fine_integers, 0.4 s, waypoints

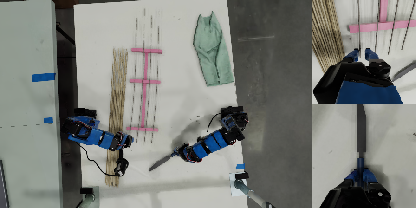R -148 -81 14, -17 28 -95, 86 52 0, 14. L -85 134 45, -6 -16 -98, -13 -98 17, 19. Camera 27 24 809, 6 -1 -100, -2 -100 1
-14752,-8141,1366,-13985,-24736,-2315,1433,-8507,13404,4512,29670,-2037,-762,1875

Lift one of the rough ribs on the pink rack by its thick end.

-14345,-7840,1420,-13902,-24798,-2361,0,-8508,13399,4511,29667,-2038,-764,1852
